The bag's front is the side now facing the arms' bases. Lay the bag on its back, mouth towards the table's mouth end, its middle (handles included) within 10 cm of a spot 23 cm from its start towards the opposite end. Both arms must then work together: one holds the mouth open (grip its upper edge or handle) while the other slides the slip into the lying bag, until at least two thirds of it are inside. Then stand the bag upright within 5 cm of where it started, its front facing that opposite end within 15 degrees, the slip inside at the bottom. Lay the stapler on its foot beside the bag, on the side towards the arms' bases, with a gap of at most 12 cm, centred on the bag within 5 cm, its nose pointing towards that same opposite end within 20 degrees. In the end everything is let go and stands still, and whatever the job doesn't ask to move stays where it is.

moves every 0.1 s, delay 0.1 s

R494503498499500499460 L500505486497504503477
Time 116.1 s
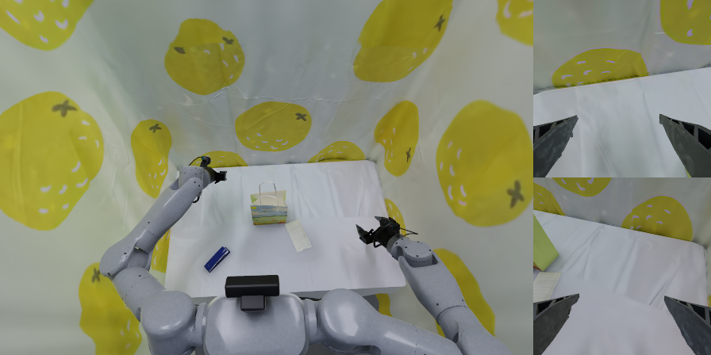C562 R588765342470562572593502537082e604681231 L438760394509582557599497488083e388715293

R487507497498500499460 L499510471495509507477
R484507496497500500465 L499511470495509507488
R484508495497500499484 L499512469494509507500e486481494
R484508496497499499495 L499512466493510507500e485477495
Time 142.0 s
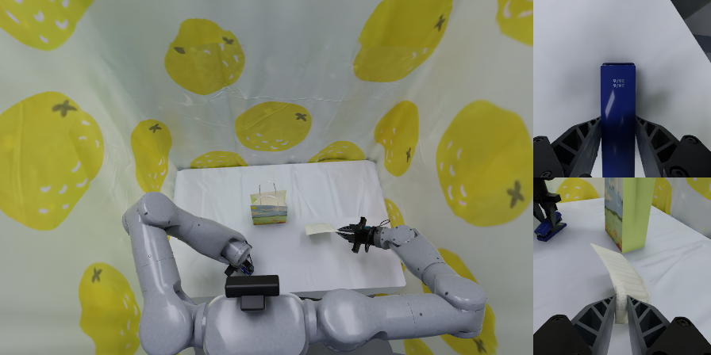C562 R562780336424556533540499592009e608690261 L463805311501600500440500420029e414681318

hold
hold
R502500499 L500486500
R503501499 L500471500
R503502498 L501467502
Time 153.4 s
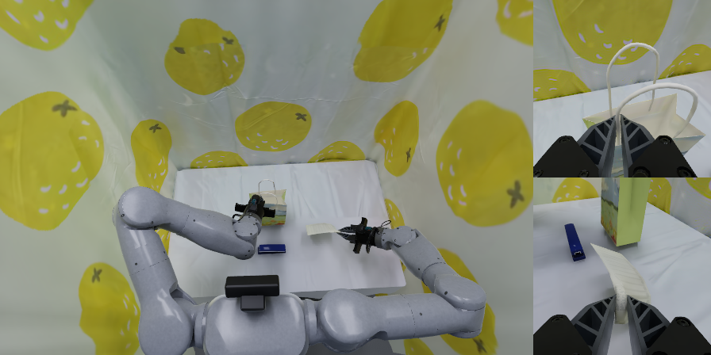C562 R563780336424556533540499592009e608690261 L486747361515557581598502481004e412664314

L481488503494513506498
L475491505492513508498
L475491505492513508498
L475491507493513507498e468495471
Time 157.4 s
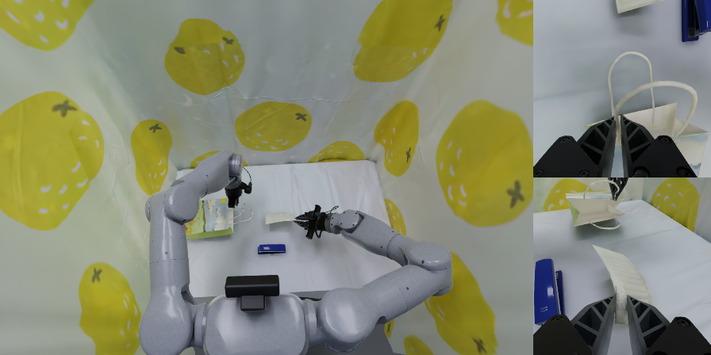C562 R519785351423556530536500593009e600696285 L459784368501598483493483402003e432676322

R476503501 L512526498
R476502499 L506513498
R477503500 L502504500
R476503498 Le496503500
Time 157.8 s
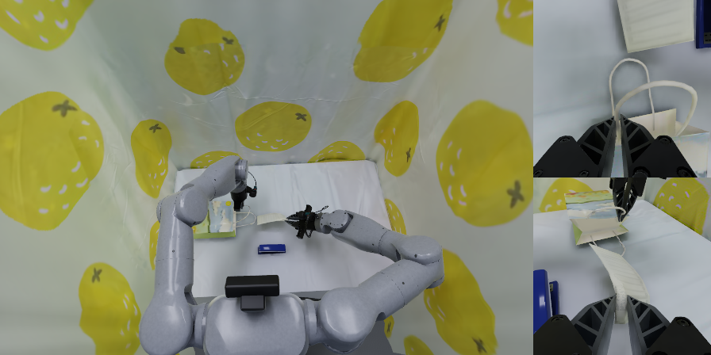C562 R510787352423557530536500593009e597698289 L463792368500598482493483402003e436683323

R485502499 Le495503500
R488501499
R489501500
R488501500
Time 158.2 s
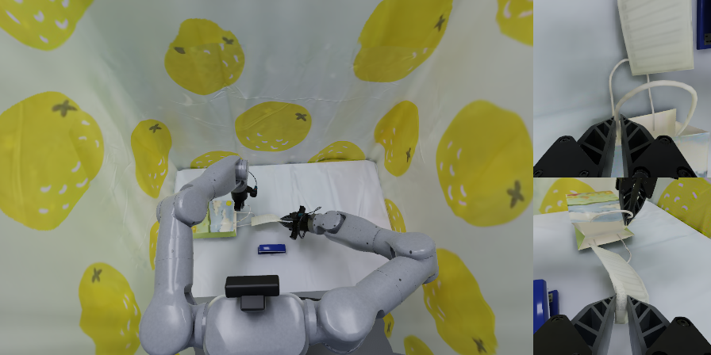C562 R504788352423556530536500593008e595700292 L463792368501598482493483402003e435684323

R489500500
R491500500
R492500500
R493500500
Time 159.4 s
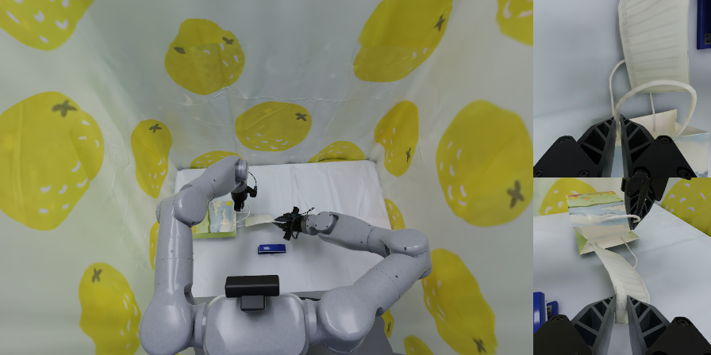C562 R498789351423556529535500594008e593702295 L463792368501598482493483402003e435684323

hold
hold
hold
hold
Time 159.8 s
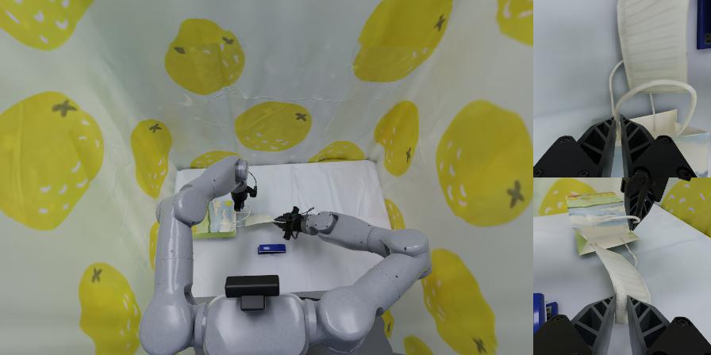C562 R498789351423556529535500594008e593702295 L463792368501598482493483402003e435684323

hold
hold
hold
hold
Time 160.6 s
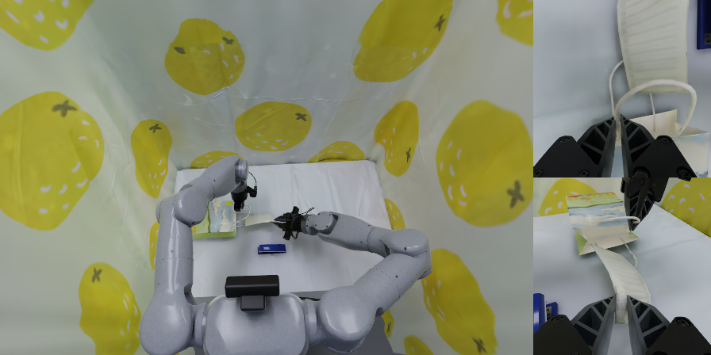C562 R498789351423556529535500594008e593702295 L463792368501598482493483402003e435684323

hold
R488501499
R475502498
R467502496
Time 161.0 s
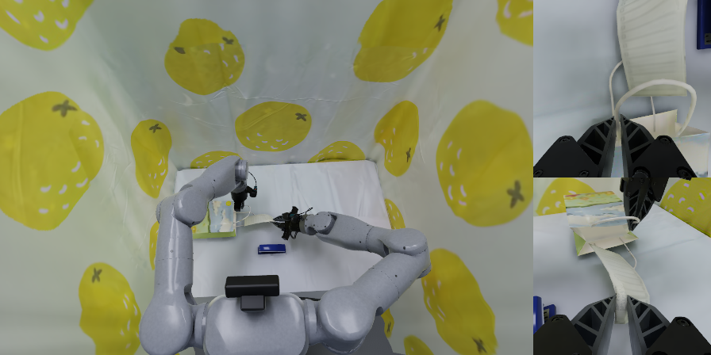C562 R495789352423557530536499593008e591702296 L463792368501598482493483402003e435684323

R467503496
R467504497500497500493
R467505497500495500493
R469506499500493502493
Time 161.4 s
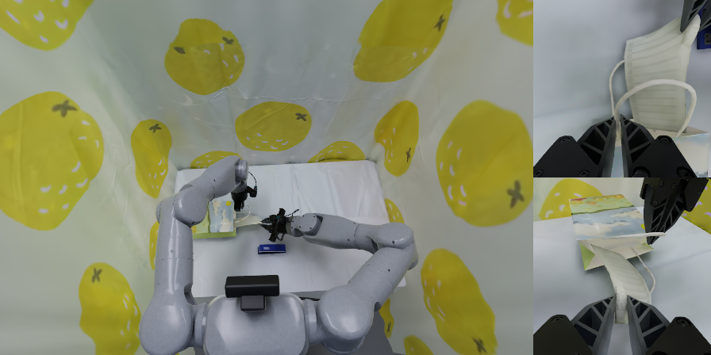C562 R482791350422556528534500594008e585706302 L463792368501598482493483402003e435684323

R469507499501491504493
R469508500502492504493
R469509500502494504493
R481506499501496503493
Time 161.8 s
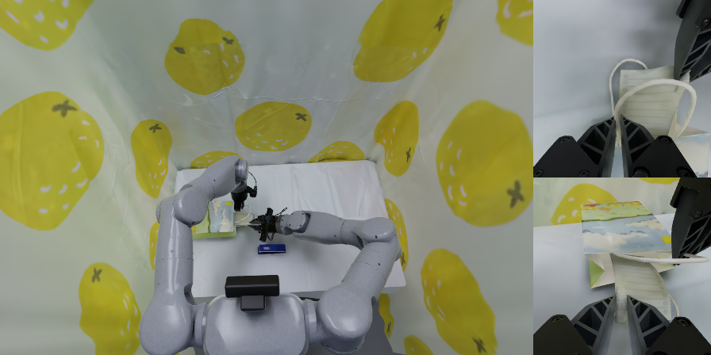C562 R470793350417552521524500597008e577711307 L463792368501598482493483402003e435684323

R484507499500499501493
R484507502
R481506500500501501493
R489504500
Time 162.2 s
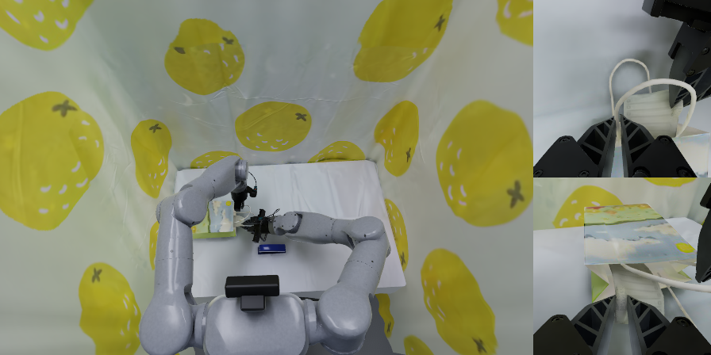C562 R462795350416550520522500597008e571714309 L463792368501598482493483402003e435684323

R492504500
R492503502500501500493
R491503502
R493503500500501500493
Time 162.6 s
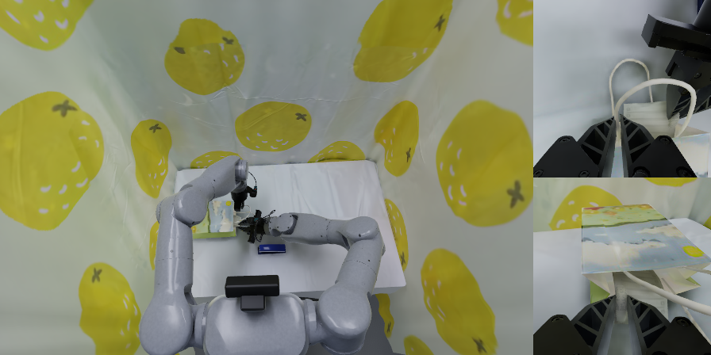C562 R458797349415549520523500597008e568716310 L463792368501598482493483402003e435684323

R495503501
R495502501
R495502502500501500493
R495502501
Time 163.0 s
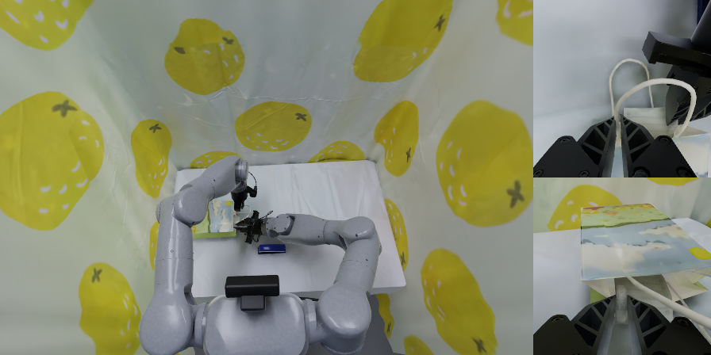C562 R456797349416549521524500597008e566718310 L463792368501598482493483402003e435684323

R497503500
R499502501
hold
hold
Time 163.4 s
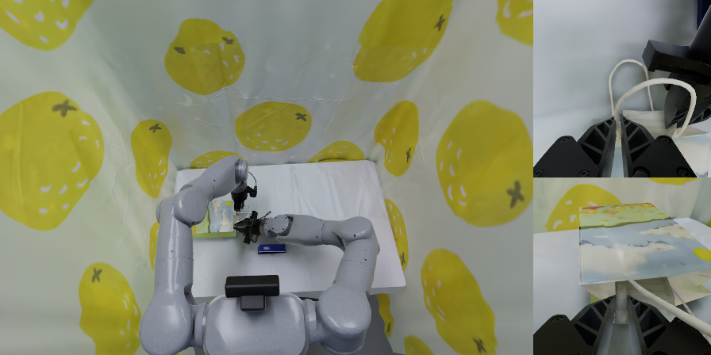C562 R455798349416549522525500597008e565718310 L463792368501598482493483402003e435684323

hold
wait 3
R500500500501500501516
R500500500501500501516
R500501500500500500511
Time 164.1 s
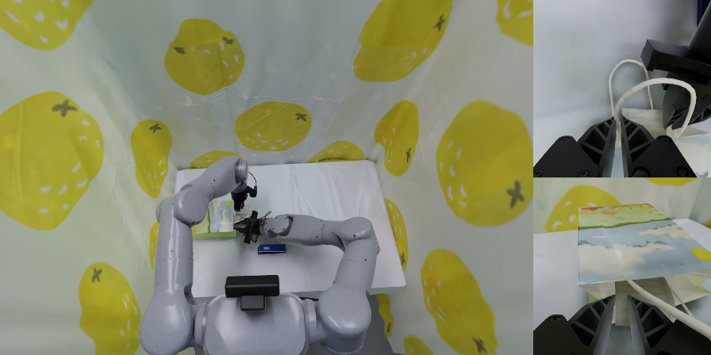C562 R455798350415549522525500597016e565718310 L463792368501598482493482402003e435684323

hold
hold
hold
hold
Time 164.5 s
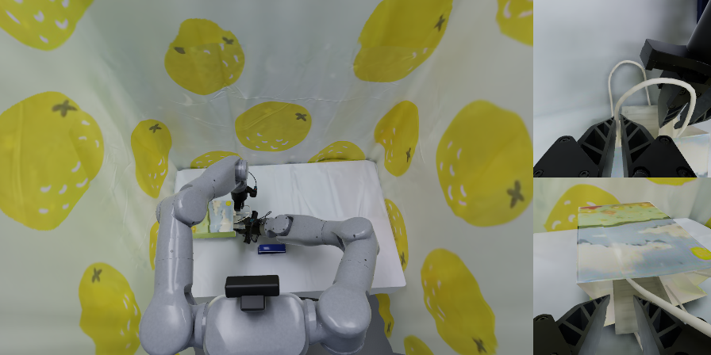C562 R455798350416549522525500597022e565718310 L463792368501598482493482402003e435684323

R514495496
R528490492
R535489492
R537490494
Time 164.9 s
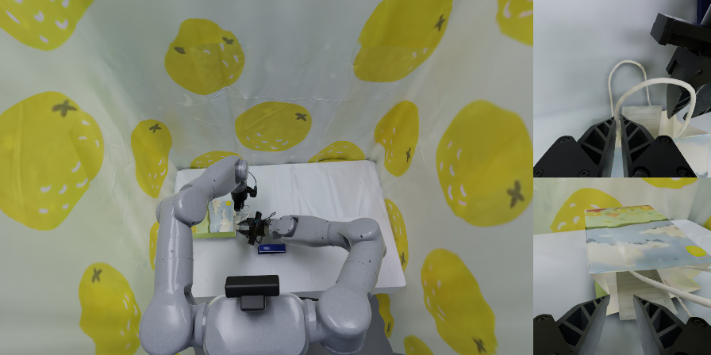C562 R461796348415548522525500597022e570716308 L463792368501598482493482402003e435684323

R537489493
R537490494
R536491494 L493486500
R536493494 L486473500
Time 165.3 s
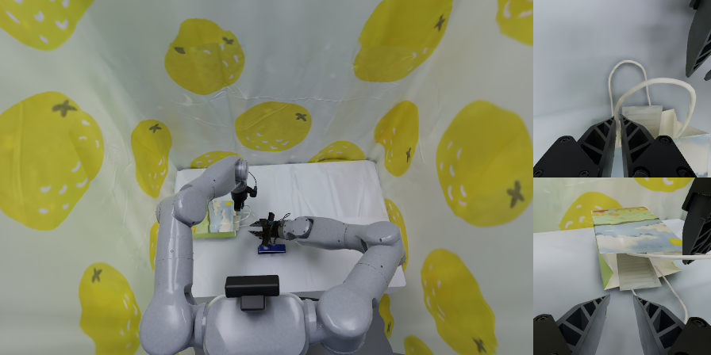C562 R474791345415548522525500597022e581710303 L463792367501598482493482402003e434683322

R537493494 L483465501
R525496497 L489477500
R524496497 L488479500
R529493493 L483474498
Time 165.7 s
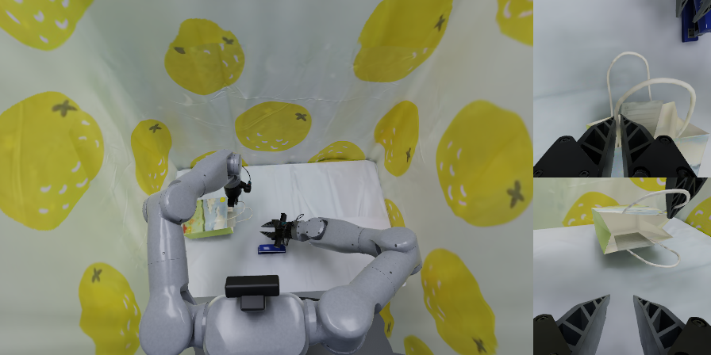C562 R486789343415548522525500597022e589706297 L457781368501598483493483402003e429674321

R536494494 L479468500
R525496498 L486479500
R525495497 L492478500501501498498
R531493493 L494470499500501495498
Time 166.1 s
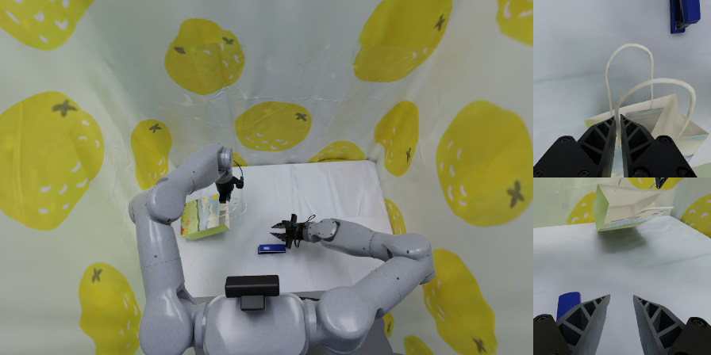C562 R496787341415549522525500597022e595702291 L451771367501599483493483402003e424667319

R537494494 L493464502500500494498
R537493494 L504468502501500491498
R537492494 L516473501501500488498
R537493494 L519475501501500487498
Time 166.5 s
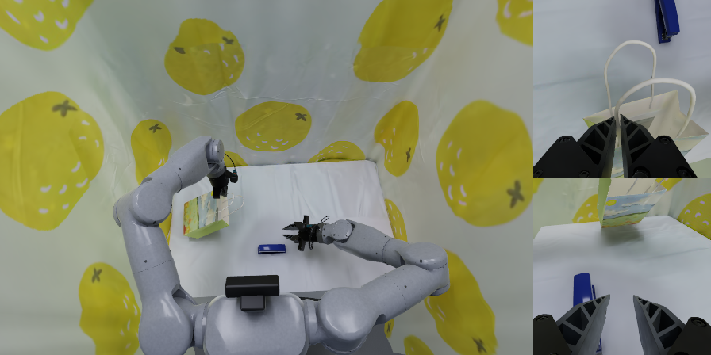C562 R509784338415548521524500597022e600698283 L451759368512598484491485402003e418661315

R534494495 L523475502501500484498
R532495496 L527475502500500482498
R520497498 L517485501500500489498
R518498498 L517489502501500488498
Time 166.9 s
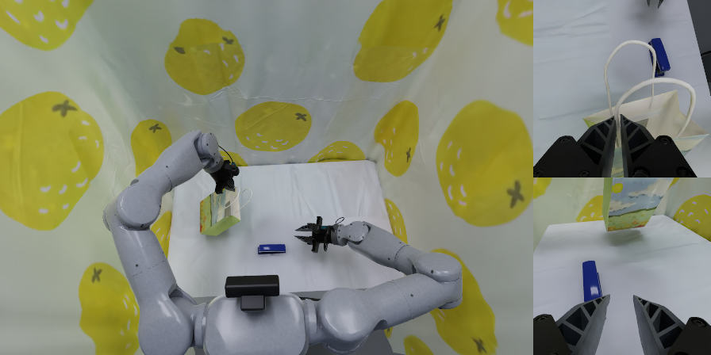C562 R521781336415548521525500597022e604695276 L461749369532593485488488401003e412660313

R521496496 L525488501501501483498
R524497497 L528489501500501481498
R523497497 L528492501500500481498
R520497497 L528496503500500481498
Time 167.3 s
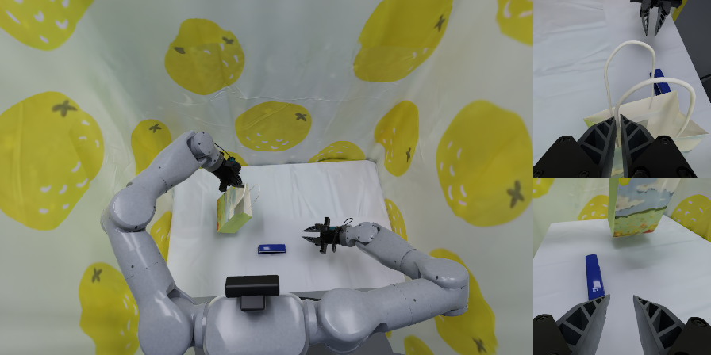C562 R528780334415548521524500597022e605693272 L471745370554583486484494401003e409664312

R518497498 L528499502500500481498
R515497499 L528506502500500481498
R513497499 L525510501500500482498
R509498500 L515509500500500489498
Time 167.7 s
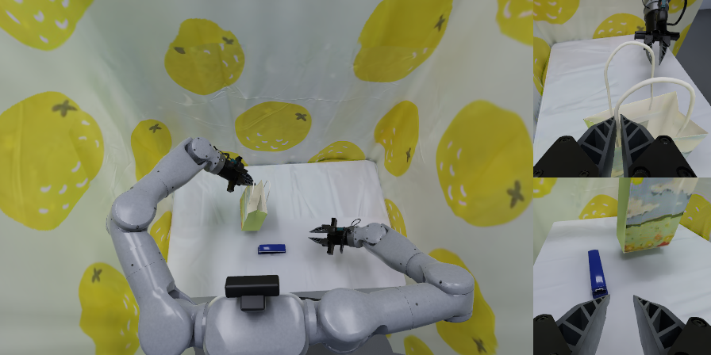C562 R534779333415549521524500597022e606692269 L483745372574566487483500401003e407672314

R506499501 L512508500500500492498
R504499500 L514506502500500491498
R504499500 L512509500499500492498
R504498500 L511507499500500493498
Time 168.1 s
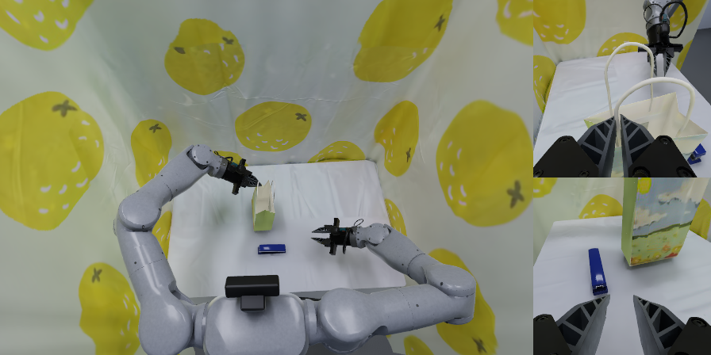C562 R536779333415549521525500597022e606692268 L488748372583555488483503401003e407679315

R503499501 L509505500500500494498
R503499501 L507504500500500496498
R502499501 L504504499
R502499501 L503504499
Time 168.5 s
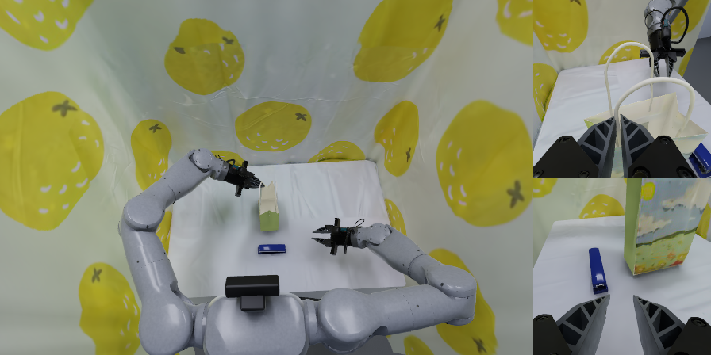C562 R537779332415549521525500597022e607692267 L490750373586549488484505401003e408684316

R503499501 L502505499
R503499500 L502506499
R502499500 L501505499
L501503499
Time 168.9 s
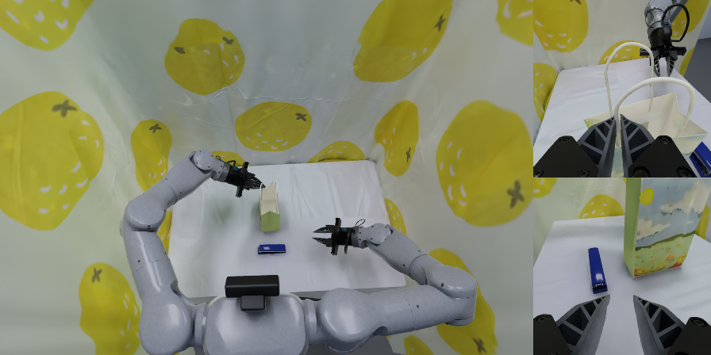C562 R538778333415549522525500597022e607692267 L491752373587549489484505401003e408685316

hold
hold
hold
L501500499500501500531
L501500500500501500531
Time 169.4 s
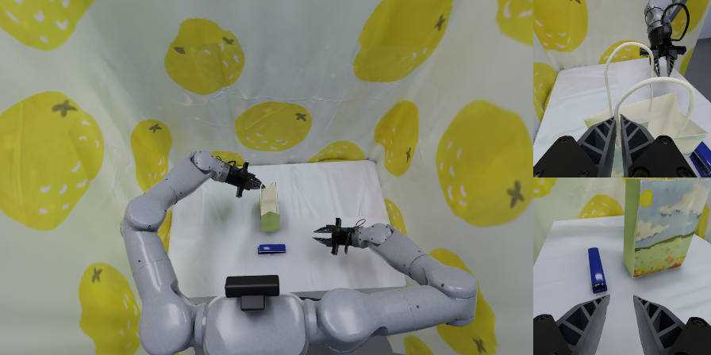C562 R538778333416549522525500597022e607692267 L491752373587549488484505401008e409685316

L500500500500500500521
hold
hold
hold
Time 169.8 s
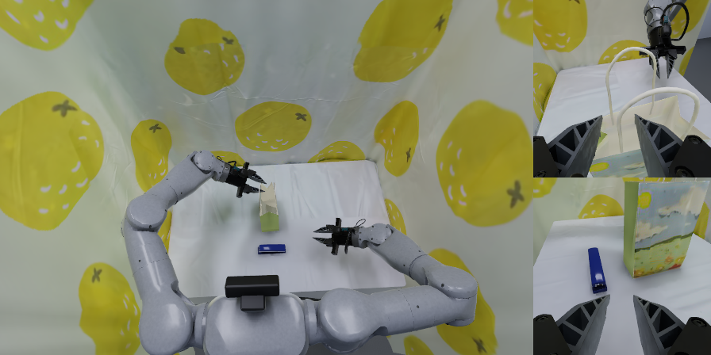C562 R538778333416549522525500597022e607692267 L491752372587549488484505401032e409685316

hold
L485489503
L470478505
L462471509
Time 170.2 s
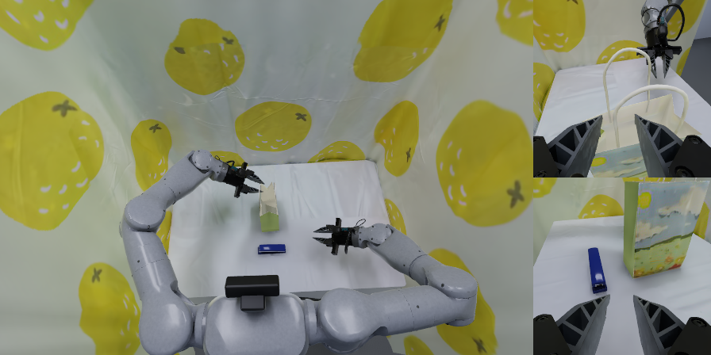C562 R538778333416549522525500597022e607692267 L487750372586549487483504402032e407684315

L463470510
L478482507
L493493505
hold
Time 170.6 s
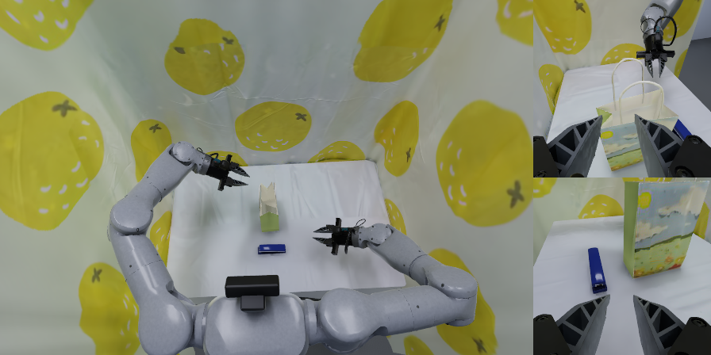C562 R538778333416549522525500597022e607692267 L476741375586549488484505401032e402681313

hold
hold
hold
hold
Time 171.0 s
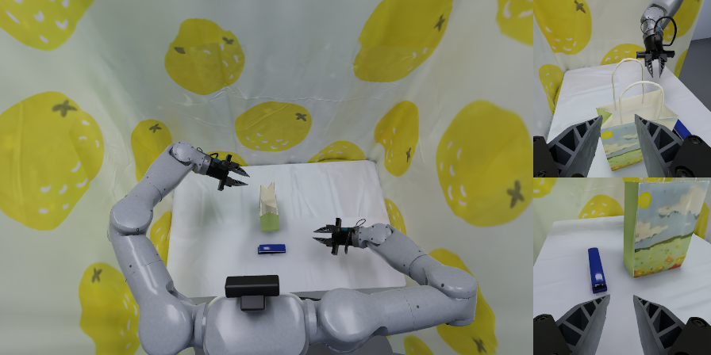C562 R538778333416549522525500597022e607692267 L476741375586549488484505401032e402681313

hold
hold
hold
hold
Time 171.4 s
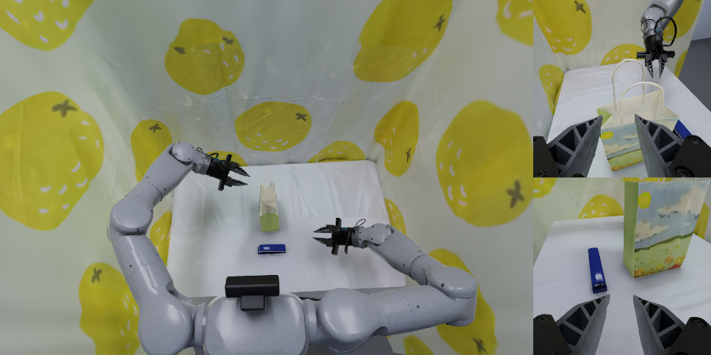C562 R538778333416549522525500597022e607692267 L476741375586549488484505401032e402681313

hold
hold
hold
hold
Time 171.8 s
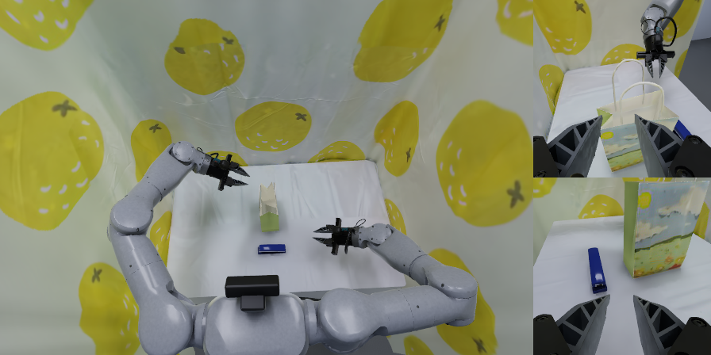C562 R538778333416549522525500597022e607692267 L476741375586549488484505401032e402681313

done
